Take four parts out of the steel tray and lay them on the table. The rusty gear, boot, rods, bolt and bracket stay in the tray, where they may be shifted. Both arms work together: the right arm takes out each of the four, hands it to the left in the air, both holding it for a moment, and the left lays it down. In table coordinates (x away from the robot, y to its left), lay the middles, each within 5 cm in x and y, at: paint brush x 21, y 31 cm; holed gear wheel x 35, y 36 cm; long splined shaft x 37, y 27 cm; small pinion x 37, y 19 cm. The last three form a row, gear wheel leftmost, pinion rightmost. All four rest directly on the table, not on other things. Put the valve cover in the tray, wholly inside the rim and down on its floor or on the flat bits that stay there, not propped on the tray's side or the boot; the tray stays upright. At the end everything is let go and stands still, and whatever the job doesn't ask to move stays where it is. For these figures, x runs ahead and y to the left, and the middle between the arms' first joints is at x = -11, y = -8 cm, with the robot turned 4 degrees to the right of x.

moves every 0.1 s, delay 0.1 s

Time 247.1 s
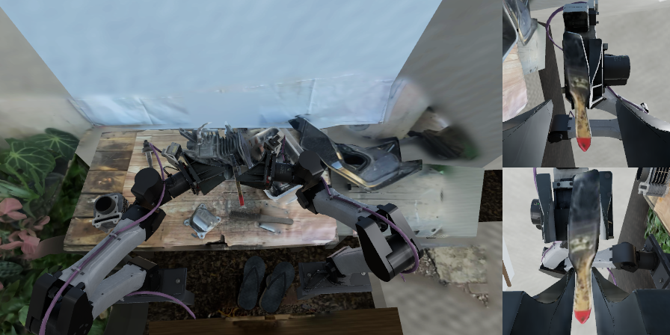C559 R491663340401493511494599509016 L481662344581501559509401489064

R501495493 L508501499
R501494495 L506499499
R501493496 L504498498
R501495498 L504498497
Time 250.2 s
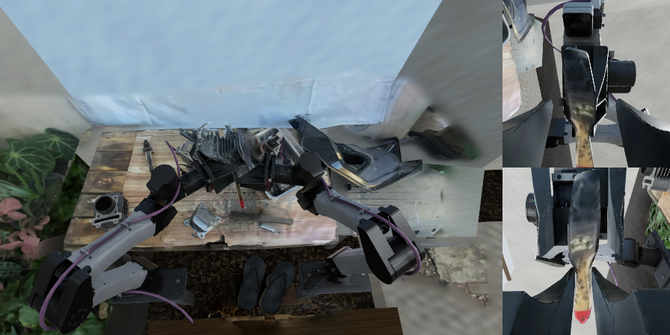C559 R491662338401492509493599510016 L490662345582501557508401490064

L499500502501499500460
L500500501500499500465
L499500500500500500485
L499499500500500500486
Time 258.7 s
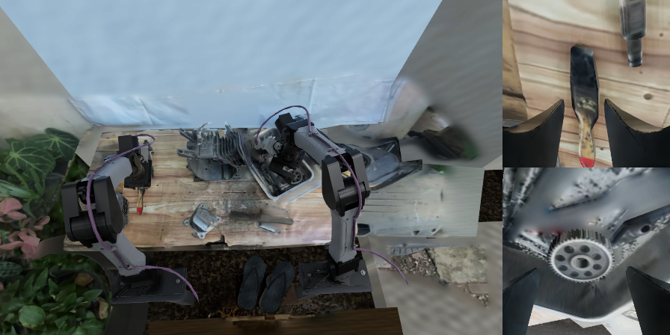C559 R540724376491600502542502591086 L396725364477592531597520511040

R501511498499503499500 L506467500501500496540
R501509497 L507456507506500496540
R501506498 L514451512513499492529
R500504498 L520452509515498488508
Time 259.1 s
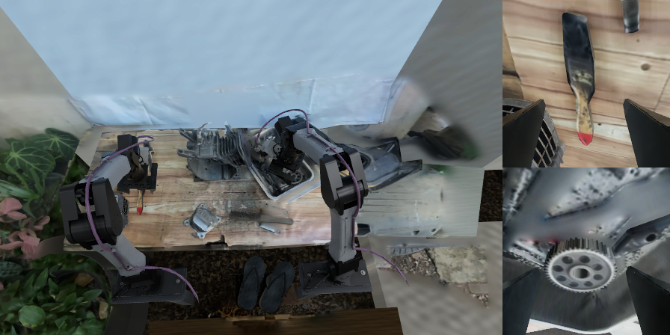C559 R541727376491600502543502590086 L398720359482595524598516510083

R500502498 L526460504515498484505
R500502498 L530467500514498482500
R500501498500502500471 L531474496512497481500
R500501498500502500471 L532479491509498480500
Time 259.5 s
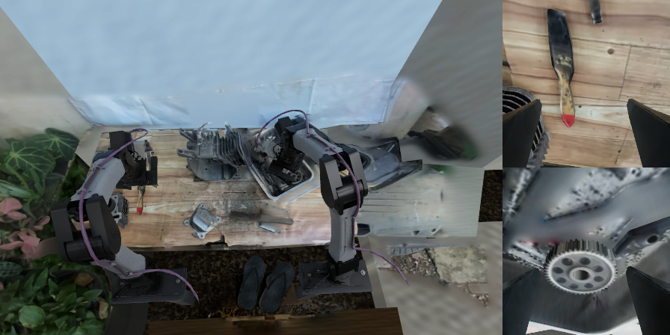C559 R541727376491600502543502590074 L406711358495593536599500513087

R500500499500502500483 L533481491508498480500
R500500499500501500486 L533481491509498480500
R500500499500501500486 L534480492509498479500
R500500499500500500486 L534479493509499479500
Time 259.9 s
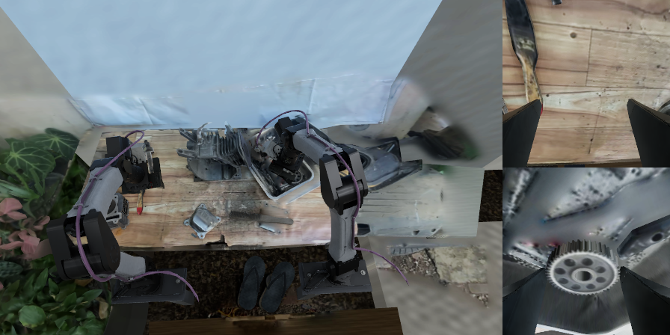C559 R541727376491600502544502590072 L415708354511590541597482514087

R497485501 L533478496509499480500
R495471503 L532479496509499480500
R494468506 L524482498508499484500
R488460511505499504490 L525482497507500484500
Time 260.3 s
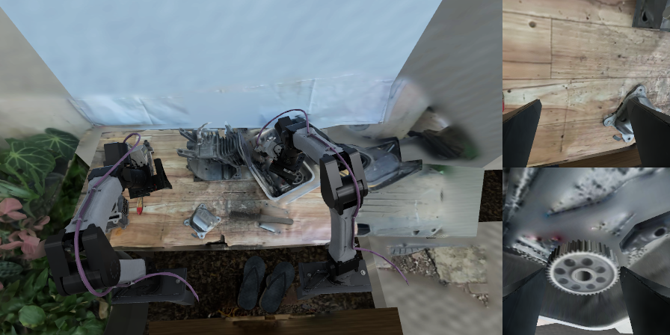C559 R541724374493600498545505589072 L423705352525584548592464514087

R483454511507499507490 L526481497507500484500
R482457509507498507490 L522482498507500486500
R472458505512497514490 L524480497507500485500
R464457498515495520490 L527479496507500483500
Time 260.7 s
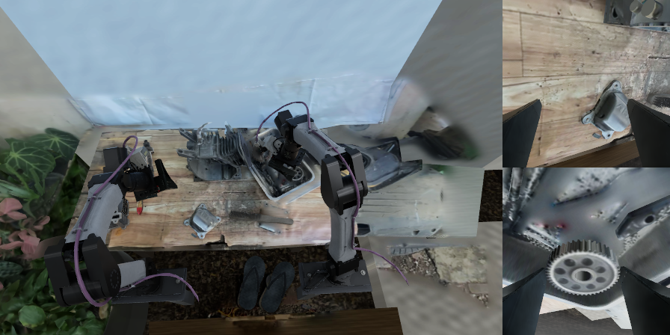C559 R539719375490600499545505589072 L428703351535578552587453513087

R459454490516494525490 L531477494507501481500
R458454484515493527490 L533475494507501480500
R457458482513492527490 L535475493506502479500
R457461480512492527490 L535474491506503478500
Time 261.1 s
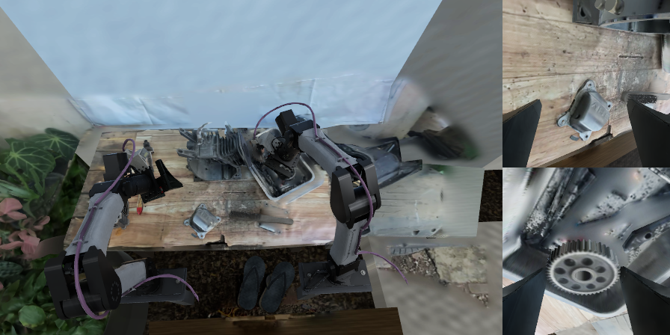C559 R529711372468594513541501591072 L435699350546567558578438510087

R457461479511491528490 L534474490505503478500
R458459478511491529490 L534473489504504478500
R458456477511491529490 L533472489503504478500
R458455476511490529490 L532471488502505478500
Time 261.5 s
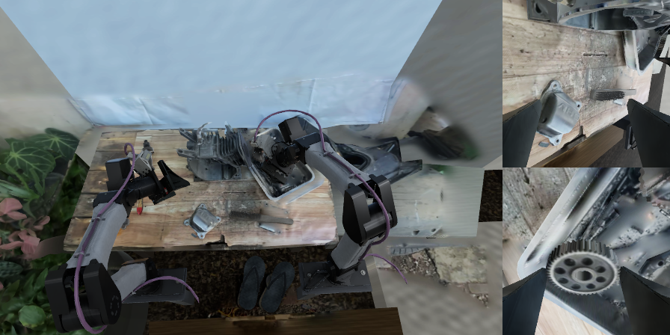C559 R519706367446582520536501593072 L444695349558553561565424505087

R458454474510490529490 L531470486501505478500
R460453473509489529490 L530469485500506478500
R461452471509488529490 L529469484500507478500
R463451470509488529490 L527468484499507478500
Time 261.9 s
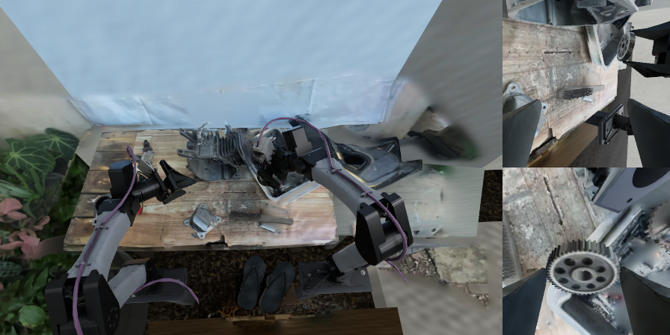C559 R509698361426563524530499595072 L452688347569538561549413499087

R464450468508487528490 L526468482498508479500
R466449467507486527490 L524467481497509479500
R468448467507485526490 L522466481496511480500
R470447466507484526490 L521466480495512481500
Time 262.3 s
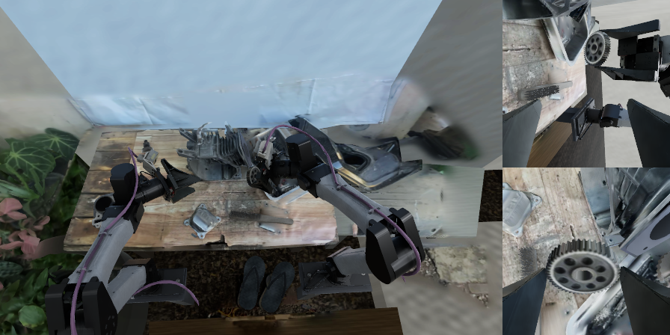C559 R500688355410539522523497597072 L458680345579522558531405494087

R472446464507483525490 L520465478495513482500
R473446463507482524490 L519466477495514482500
R476446462507482523490 L521467479496513484500
R478446462507481522490 L524470481496513487500
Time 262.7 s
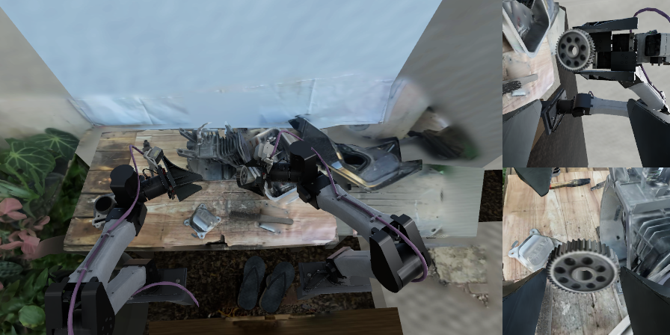C559 R491676348402512512511491599072 L464669341587505549513402488087

R483451464506483518490 L524479487496509491500
R487457468504484514490 L520486493497506495500
R491465474503487510490 L516489497499502497500
R492470479504489509490 L513489501
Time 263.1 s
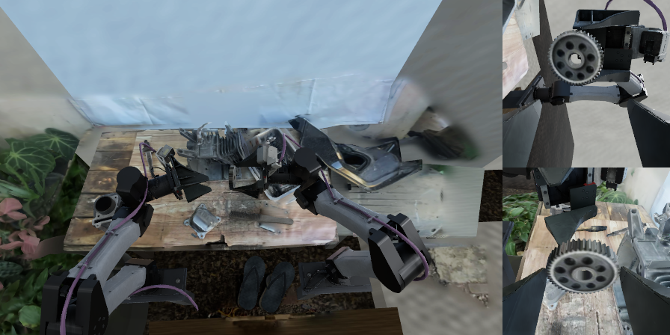C559 R487664340400494499500487599072 L471666338592501540505401491087

R494478485503492506490 L509488503503499498500
R496485489502495503490 L509487504504499499500
R497489493501497502490 L509486504505499499500
R498488495503498502490 L510485503506499499500
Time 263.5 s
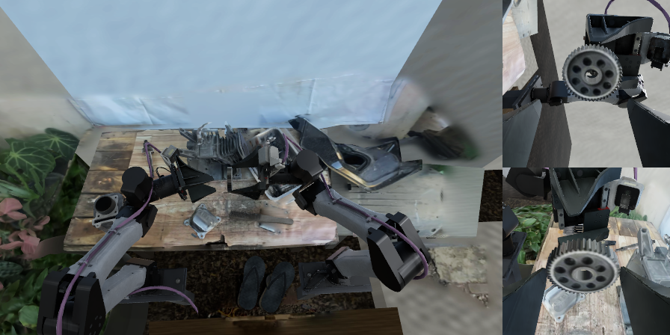C559 R486661338401491494495487599072 L474666338592501540505400491087

R498488495503498502490 L510483504506499499500
R498488496504498502490 L511482504507499499500
R498488496504499502490 L511480505508499498500
R499488498504499502490 L509479505509499498500
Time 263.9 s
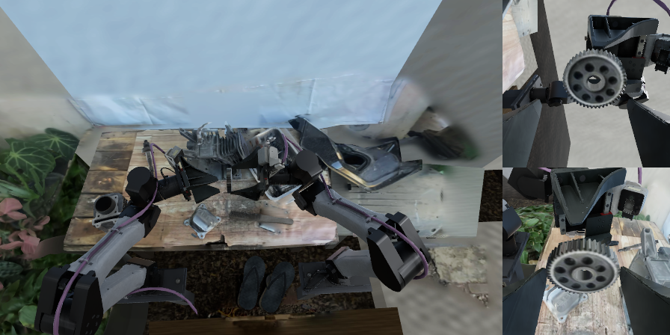C559 R486662337401491492493487599072 L477667338592501539505400492087

R500488499504500502490 L505479505508498498500
R500488500504500502490 L503480504508499499500
R500488500503500502490 L503480503508499499500
R500489500503500502490 L503480502508500499500
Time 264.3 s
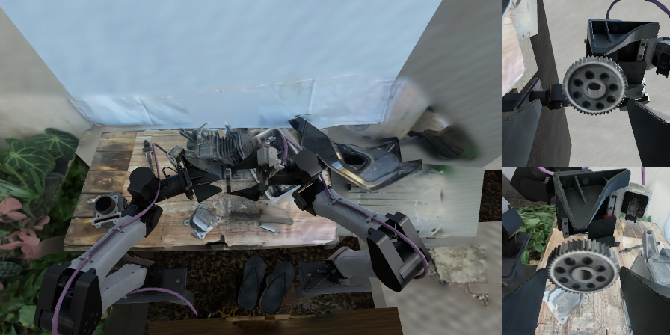C559 R486661336401490492493486599072 L478666338591500540505401491087

R500492500 L503480502507500499500
R501496500 L502484502506500499500
L501491500503500499500
L500496499
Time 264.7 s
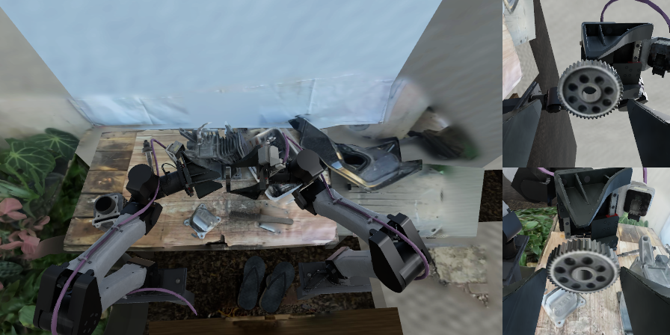C559 R486659336401489491493484599072 L478662339591498540504401485087

L500497499
L500497499
L500497499
L500497499
L500498499
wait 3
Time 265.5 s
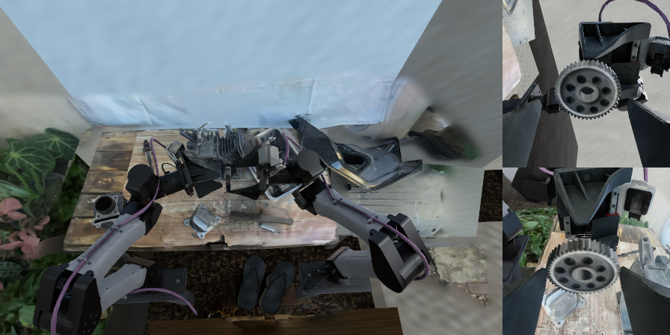C559 R486659336401489491493484598072 L478661339592497540504401484087

hold
L500498500
L500497500
L503497500
L507500500
L510502501
L511503503
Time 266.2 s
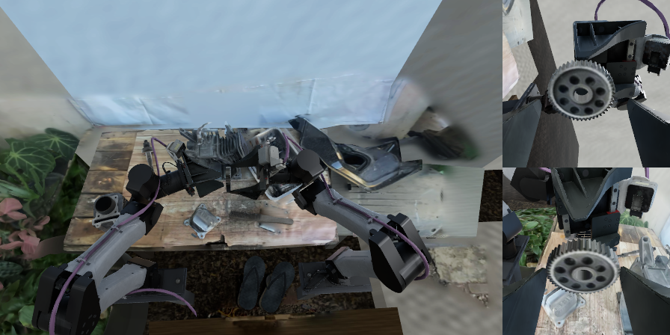C559 R486659336401489491493484598072 L480660338592496539503402483087

L508504504
L508506506498498501500
L508507506498498501500
L507507506
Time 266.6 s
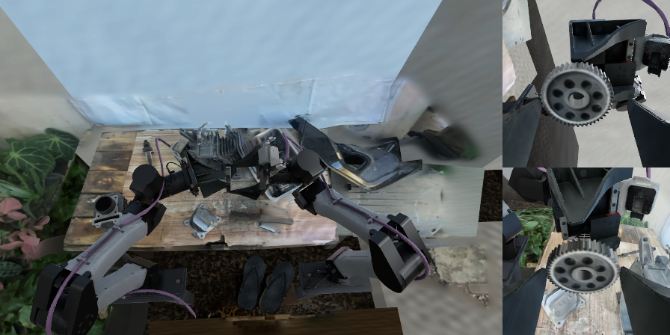C559 R486659336401489491493484598072 L483659338592496539503401483087

L506506506
L506505505
L505505504
L505506505
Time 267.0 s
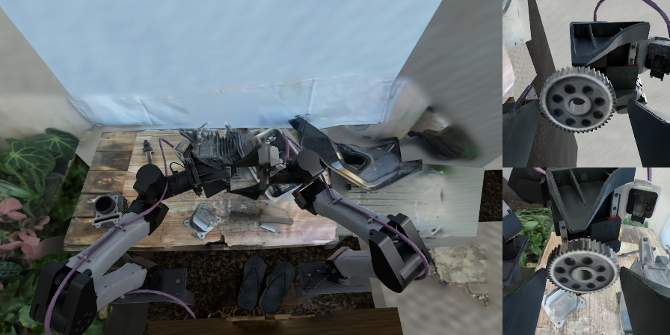C559 R486659336401489491493484598072 L485659338592496540503401483087

L503506505
L502506505
L501506504
L501506503
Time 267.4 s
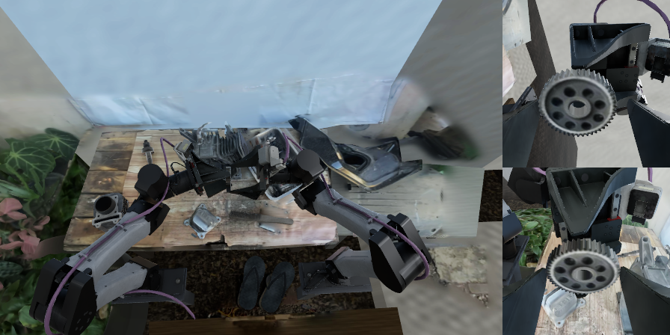C559 R486659336401489491493484598072 L485659339591496540503401483087

L501506503499500502471
L501506503499500502471
R499502500 L501504502500500501483
R499503500 L501503502500500501486
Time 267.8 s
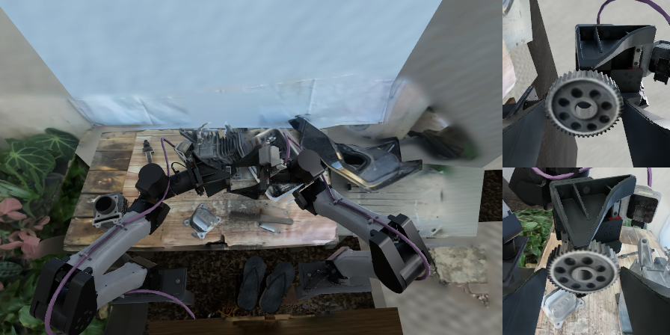C559 R486658336401488491493483598072 L485660339591497541503401484072

R499503501 L501503502500500501486
R499503501 L500503501500500501486
R499503500 L500503501
R499502500 L500502501
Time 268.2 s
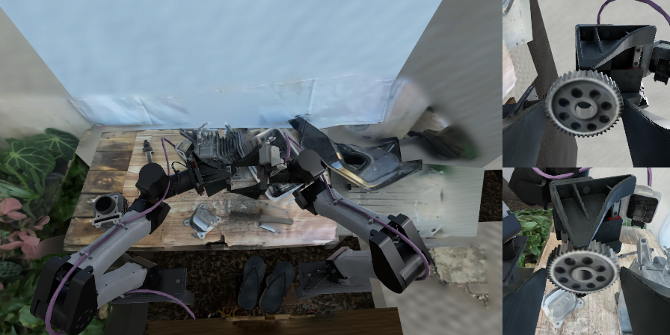C559 R486658336401489491493483598072 L486660339591497540504401484072

R499502500 L500502501
R499502500
hold
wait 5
R499501500499500500516
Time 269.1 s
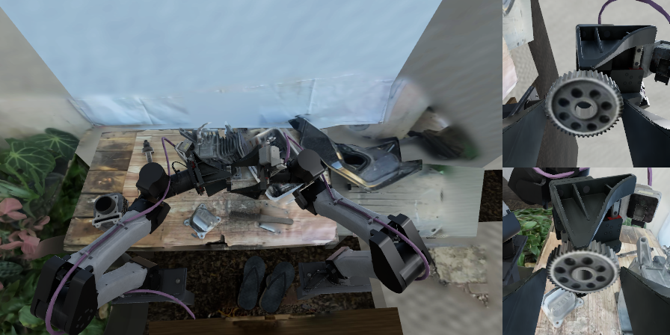C559 R486658337401489492494483598072 L486661340591497540504401484072

R499501499499500500516
R500501500499500500512
R502501503 L499493497
R502501503 L499492497
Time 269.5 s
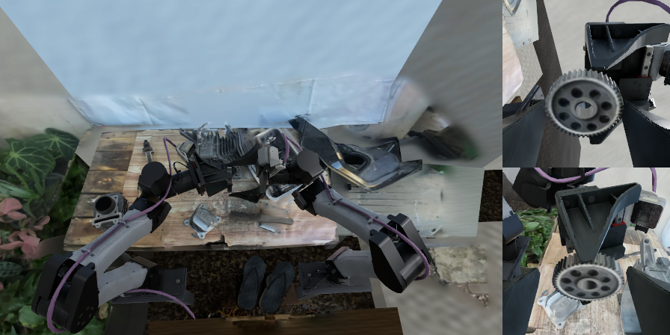C559 R485658336401489491492484598086 L486663340591500540507401485072

R501501503 L499492497
R512504508501502498500 L487502498500497501490
R523508514501503496500 L475512500500494506490
R531510516502503495500 L467523501499493510490
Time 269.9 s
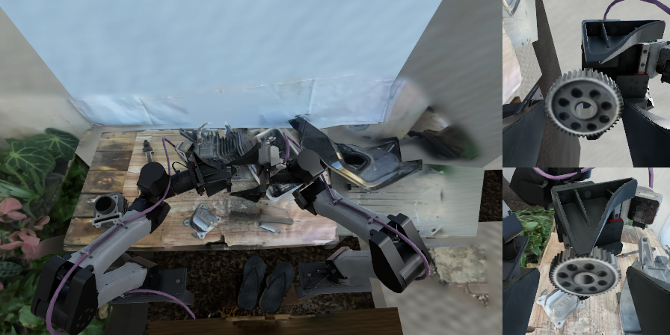C559 R488660339401490494496486599086 L483662340590501544508401485072

R527512519505502493500 L466534502500493513490
R520515522507502491500 L468539501500494516490
R514512524509501491500 L473537499501496515490
R510510529511501491500 L472533500503497515490
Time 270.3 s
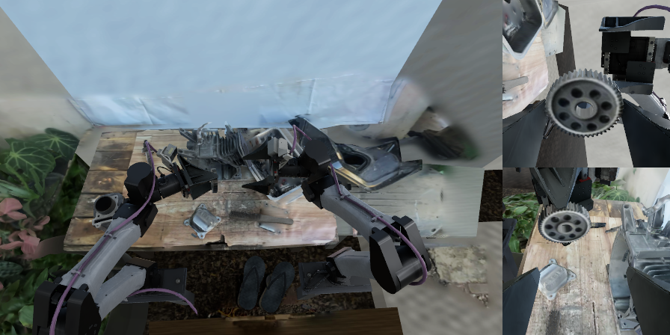C559 R495665348400500501501489599086 L471671342583516554524403493072

R509513532512501490500 L469531501503498516490
R509514533512501490500 L468530501502498516490
R509513534514501490500 L467522504504500516490
R509512535514501490500 L466514506506501516490
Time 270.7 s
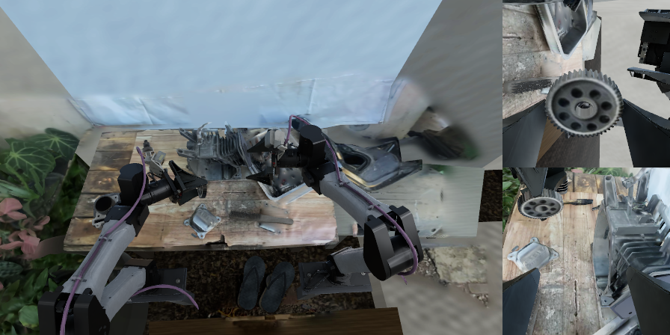C559 R497672358401513504502486599086 L460683343574534558540408503072

R509513536514501489500 L465510509507502516490
R506508527512500493500 L478504507507505511490
R507509527513500492500 L478506507505505510490
R508511528510499490500 L473507508503505511490
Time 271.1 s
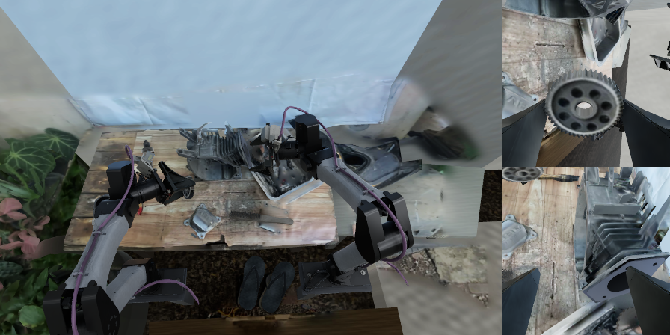C559 R499676366403523507502480598086 L450687345566545560554416504072

R509514534510500488500 L465510511501503513490
R507510528511499492500 L475506510503504510490
R507510526511499492460 L475506511504505510490
R509511526509498490460 L471508512502504511490
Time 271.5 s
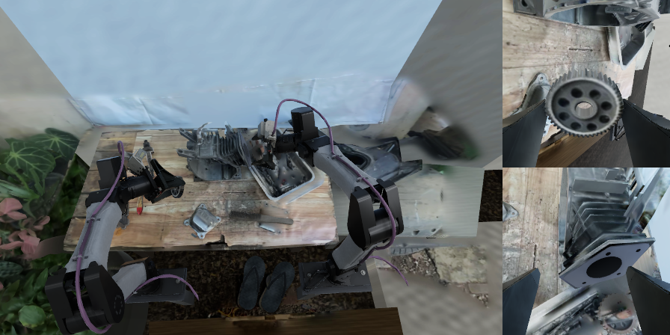C559 R501681375406533509500475597069 L439691348559555559564423507072

R510514531509498488460 L464511515500503513490
R508512525509498491479 L473508512501503510490
R508512524509498491488 L472508512501504510490
R508512523507497490500 L470509513499503510490
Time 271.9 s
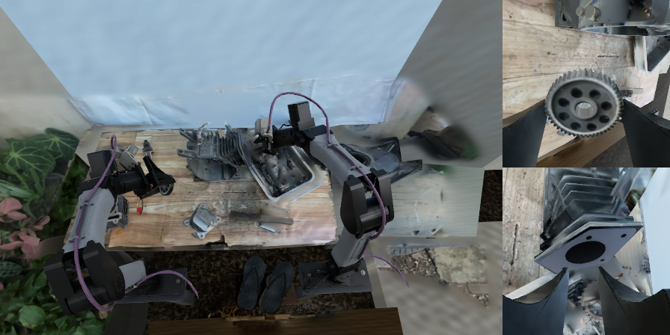C559 R503686382411544510497471596027 L429694351552563558573432510072

R510514528507497488500 L464511517498503512490
R508512522507497491500 L473509512499503509490
R509512522507496491500 L473510513499503509490
R510513521506496490500 L470511514497503510490
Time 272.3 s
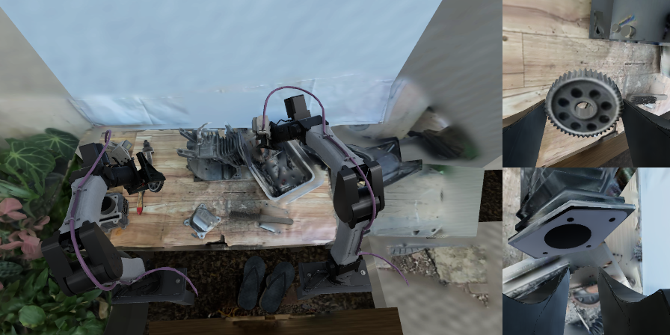C559 R505690389416554510492468595027 L419697356543571555581442512072

R511514525506496489500 L464514518496502512490
R509513519505496491500 L473511513497502509490
R509513519505496491500 L473512512497502509490
R510513519505495490500 L471513515496502509490
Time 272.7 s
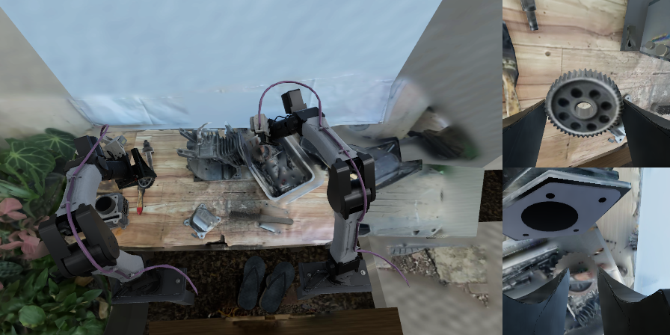C559 R507694395422562511486466593027 L409700361534578552587453514072

R512515522505495489500 L465516519495502511490
R510514517504496492500 L474514513495502508490
R511515517504495491500 L474516513495502509490
R512515516504495490500 L472516516495503510490
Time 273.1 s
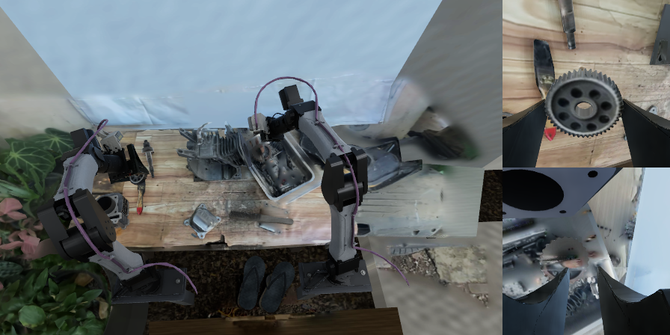C559 R510698400430570510479466592027 L399704366525584549592464515072

R513516520505494489500 L467519520494503512490
R511515514503495491500 L474517513494502509490
R512515514503495491500 L474518513494502509490
R513515515503495490500 L473519516494503510490
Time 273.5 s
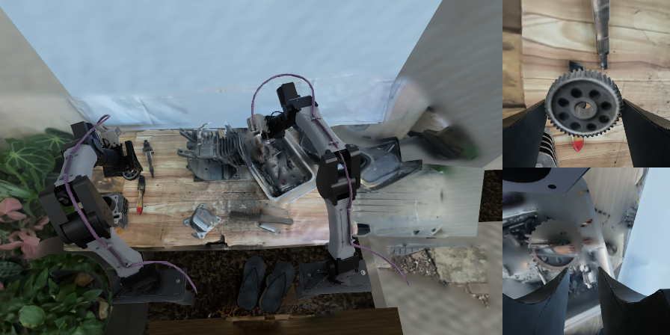C559 R513702405437577510472465589027 L390709373515588544596476515072

R514517518503494489500 L468522522493503512490
R512516514502495491500 L477520513494503509490
R513518513502494491500 L479522512493503509490
R514518512502494491500 L480522513494503509490
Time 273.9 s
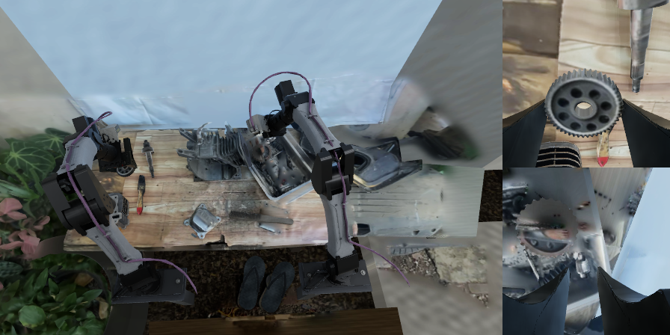C559 R516705409446583510465466587027 L382714379506592539598487515072

R513518513502494492500 L479522516494503509490
R513518510501495492500 L484522512494503508490
R510516507500496494500 L489518510495503506490
R508516505500496496500 L494516506496503504490
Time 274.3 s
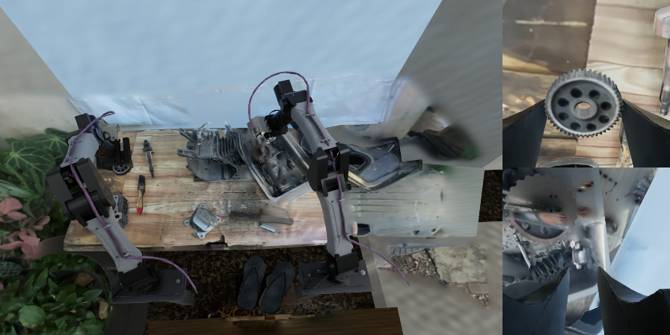C559 R519709413453588511459467585027 L375719383498594535599497515072

R506516504500497498500 L497516504497503503490
R505517503499497499500 L498517502498503502490
R504519501498497499500 L500517501498503501490
R504523500497497499500 L502519499496503500490
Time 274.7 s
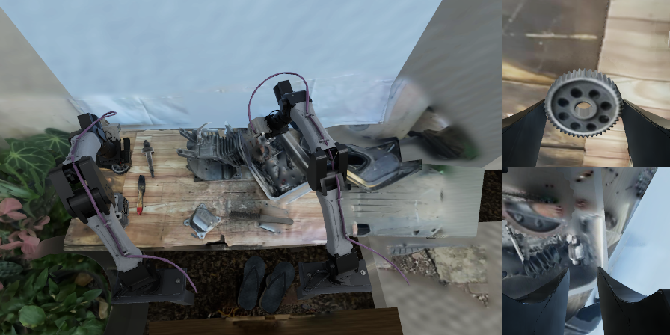C559 R520710415455588512457466584027 L373721386494593537599500514072

R504523500497498499500 L503522496495503499490
R504523499497498499500 L503523496495502499490
R504522497496498499500 L503519497496502499490
R504521495496498499500 L504516495496502499490
